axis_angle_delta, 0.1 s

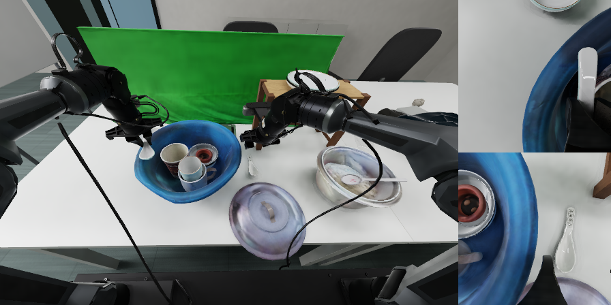R 386 -61 165, 40 16 -90, 25 -97 -6, 57. L 377 301 178, 24 6 -97, 41 -91 4, 17. Camera 6 43 527, 68 -3 -73, -1 -100 3

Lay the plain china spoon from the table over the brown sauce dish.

right position: 0.9 -1.6 -1.1; rotation: 0.27 0.25 -0.93 1.6; gripper: 5.8
left position: 2.0 -3.0 1.1; rotation: -0.21 -0.85 0.49 2.9; gripper: 0.0
